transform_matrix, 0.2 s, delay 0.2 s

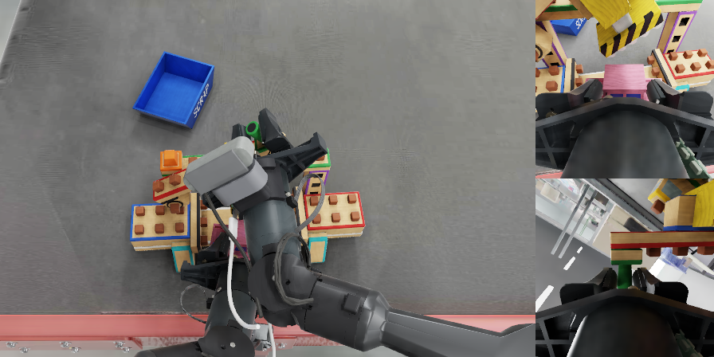R 345 -19 306, 98 9 -16, -17 82 -54, 18. L 257 -8 123, 82 -15 -55, -15 -99 4, 52. Camera -6 -4 840, 46 -5 -88, -4 -100 3
right matrix: -0.080 -0.166 0.983 0.345 -0.559 0.824 0.094 -0.019 -0.825 -0.542 -0.159 0.306; gripper: 0.018
left matrix: 0.546 -0.151 0.824 0.257 -0.050 -0.988 -0.149 -0.008 0.836 0.040 -0.547 0.123; gripper: 0.052

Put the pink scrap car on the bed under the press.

right matrix: -0.081 -0.165 0.983 0.345 -0.559 0.824 0.092 -0.019 -0.825 -0.542 -0.158 0.306; gripper: 0.016
left matrix: 0.457 -0.022 0.889 0.286 0.015 -0.999 -0.032 -0.001 0.889 0.028 -0.456 0.122; gripper: 0.049
